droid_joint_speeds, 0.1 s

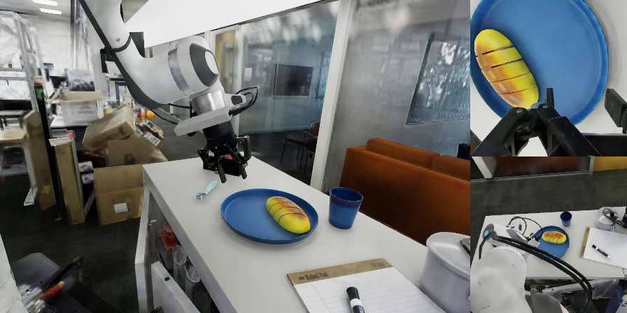R joints 0 0 -7 -140 -35 141 7, 487 -116 92, 6 -36 -93, -19 91 -37, 56. Camera -36 -402 349, 83 45 -32, 49 -87 5

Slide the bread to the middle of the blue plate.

[-0.14, 0.09, -0.11, 0.10, 0.42, 0.12, -0.88, 0.00]
